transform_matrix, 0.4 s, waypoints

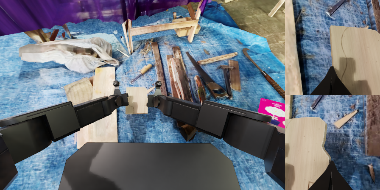R 568 -26 100, 50 29 -82, 10 -96 -28, 0. L 574 132 100, 54 -24 -80, -3 -96 27, 0. Base. Camera 217 23 769, 50 0 -87, 1 -100 0
right matrix: 0.860 0.096 0.502 0.568 -0.061 -0.956 0.287 -0.026 0.507 -0.277 -0.816 0.100; gripper: 0.000
left matrix: 0.839 -0.026 0.543 0.574 0.125 -0.963 -0.238 0.132 0.530 0.267 -0.805 0.100; gripper: 0.000
base: 0.000 0.000 0.000

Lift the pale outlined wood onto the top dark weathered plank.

right matrix: 0.859 0.096 0.502 0.568 -0.061 -0.956 0.287 -0.027 0.508 -0.277 -0.816 0.101
left matrix: 0.838 -0.026 0.545 0.575 0.125 -0.963 -0.238 0.132 0.531 0.268 -0.804 0.100
base: 0.000 -0.020 0.000
